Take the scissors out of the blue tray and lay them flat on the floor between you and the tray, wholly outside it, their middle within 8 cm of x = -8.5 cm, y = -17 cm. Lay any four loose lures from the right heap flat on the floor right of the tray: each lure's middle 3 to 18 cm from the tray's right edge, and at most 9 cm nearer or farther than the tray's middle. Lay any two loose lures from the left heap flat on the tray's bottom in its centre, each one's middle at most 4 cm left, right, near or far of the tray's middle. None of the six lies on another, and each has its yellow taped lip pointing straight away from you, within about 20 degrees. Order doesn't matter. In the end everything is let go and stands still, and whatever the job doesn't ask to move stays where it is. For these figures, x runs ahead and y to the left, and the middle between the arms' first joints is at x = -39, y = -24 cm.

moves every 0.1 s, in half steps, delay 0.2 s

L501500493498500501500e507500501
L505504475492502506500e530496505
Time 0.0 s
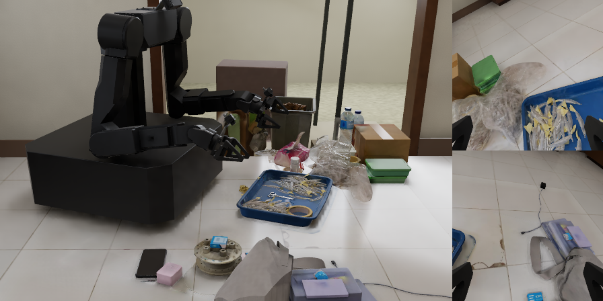C520 R516646621588535469478473406099e397641642 L558647730588538470458532415099e454641789

L510506448485504514500e558490509
L515508432486506521500e589482514
L512526429488506530500e606474516
L501550435493504539500e612464518
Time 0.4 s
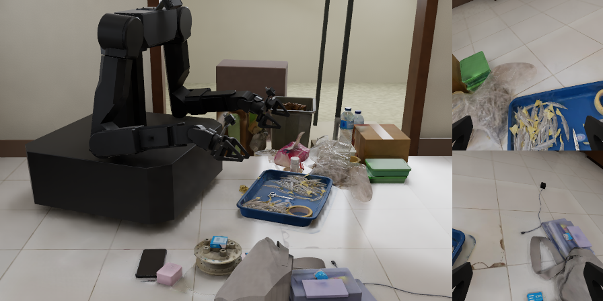C520 R516646621588535469478473406099e397641642 L559647722584543466456515412099e462639789

L489572452501502547500e614456519
L481586480512500552500e610448519
L474592511521496552500e599444520
L475588535525492546500e587444517
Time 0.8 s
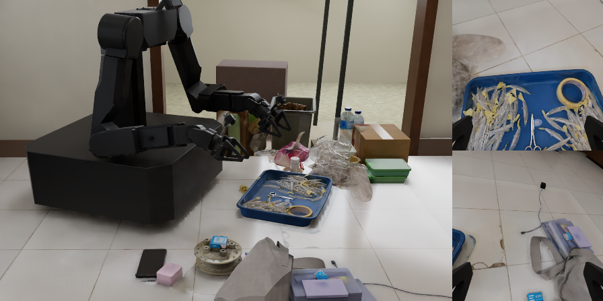C520 R516646621588535469478473406099e397641642 L556659711563568463455493411099e483632792

L476576550527490540500e570448514
L480560555524490530500e551458513
L493534539517494516500e531472509
L501516524512500505500e514486506
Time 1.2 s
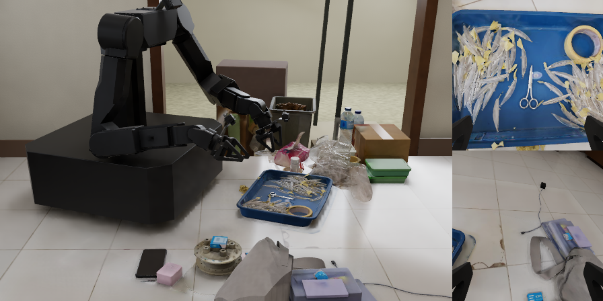C520 R516646621588535469478473406099e397641642 L549674717541588477465492407099e496624794

L504508513
L506506513
L507506514
L506506513
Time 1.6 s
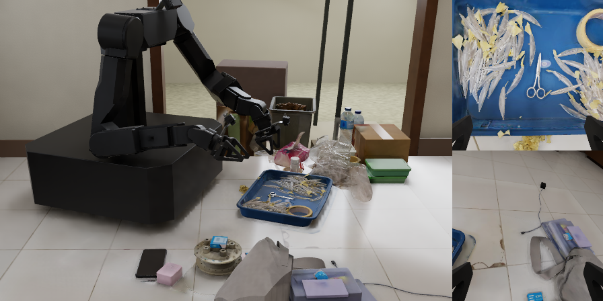C520 R516646621588535469478473406099e397641642 L549676718538590480465494406099e499622794

L505504511
L503502505
hold
hold
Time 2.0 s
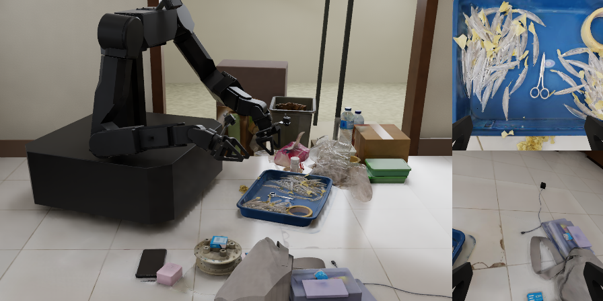C520 R516646621588535469478473406099e397641642 L549676719539590481465496406099e499621795

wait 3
L507520492501502502489
L515540481503502505489
L523574466505504511472
L523596439504508513478
L524608437507506514468
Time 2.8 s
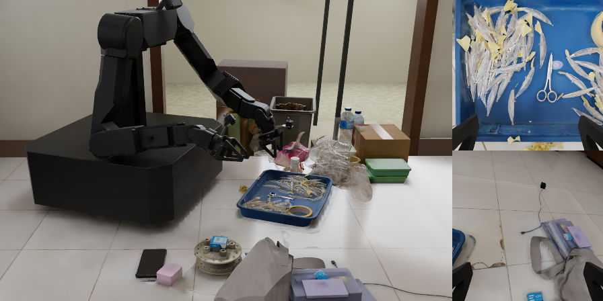C520 R516646621588535469478473406099e397641642 L553682720537591484464498407082e501621792

L527612446510506515479
L524610459512504514471
L521608465512502514482
L500580482508500512492
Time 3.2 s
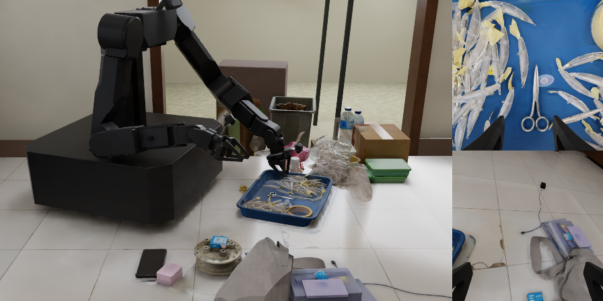C520 R516646621588535469478473406099e397641642 L559701708529594484456498410038e506623774

L486552503507496505500
L483526506
L482516500
L486506489
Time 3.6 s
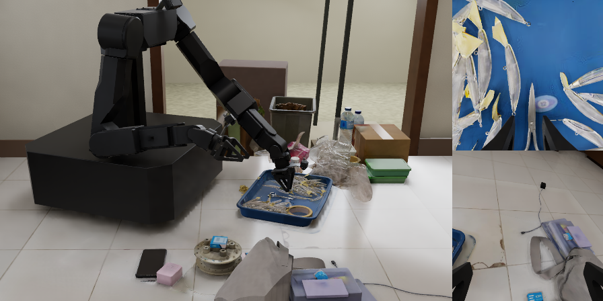C520 R516646621588535469478473406099e397641642 L562713705525596488456500410024e509622759

L485506487
L485506487
L486506489
L486506489
L487506491
L491504491
L496500493
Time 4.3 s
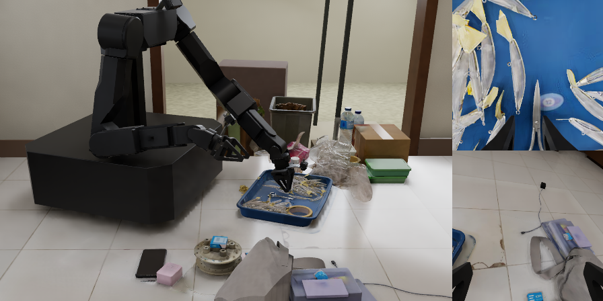C520 R516646621588535469478473406099e397641642 L561714706524596489456501410024e509622759

L500498496
hold
hold
L498506501
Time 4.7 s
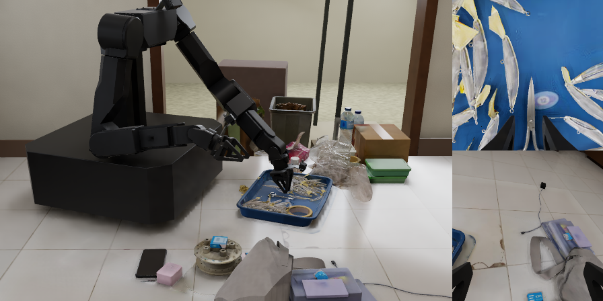C520 R516646621588535469478473406099e397641642 L560714705524596488456500410024e508622758

L494514501
L488522504499500498500
L486526507
L485528514
L487524515
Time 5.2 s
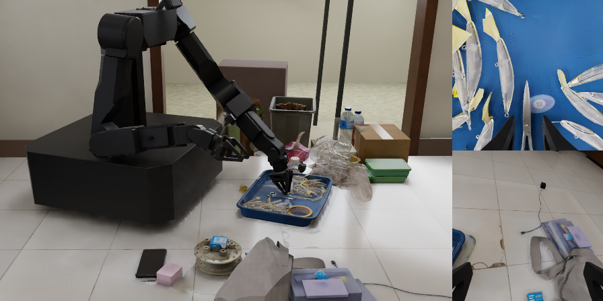C520 R516646621588535469478473406099e397641642 L560716704526596486455499411024e508623757

L492516511
L491514509
L494510505
L494508505
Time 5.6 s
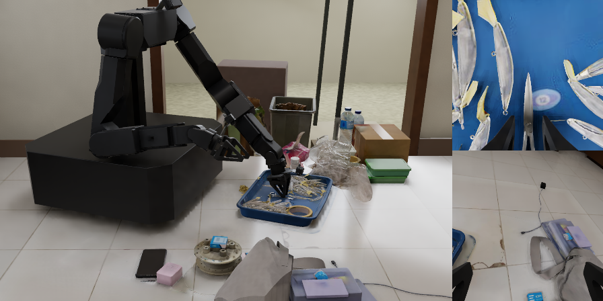C520 R516646621588535469478473406099e397641642 L558719705526596487455500411024e507624756

L496506506
L496506506
L496506506
L496506506
L497504504
hold
